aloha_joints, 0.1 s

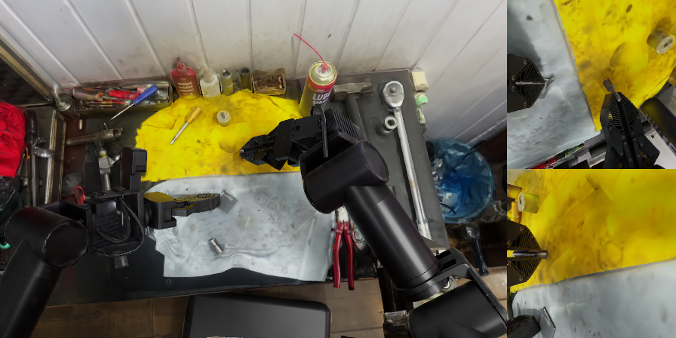R joints -29 -11 40 -89 -159 -37 -66, 443 76 44, 3 68 -74, -100 5 0, 6. L joints 17 34 2 -115 61 57 -14, 332 138 19, 37 -71 -60, -29 -70 65, 0. Camera 165 30 836, 29 4 -96, 12 -99 0
[0.292, 0.598, 0.036, -2.007, 1.058, 0.998, -0.250, 0.00, -0.503, -0.186, 0.701, -1.550, -2.775, -0.649, -1.145, 0.06]

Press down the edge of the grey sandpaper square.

[0.292, 0.598, 0.036, -2.004, 1.057, 1.000, -0.249, 0.00, -0.512, -0.175, 0.698, -1.531, -2.770, -0.648, -1.147, 0.00]
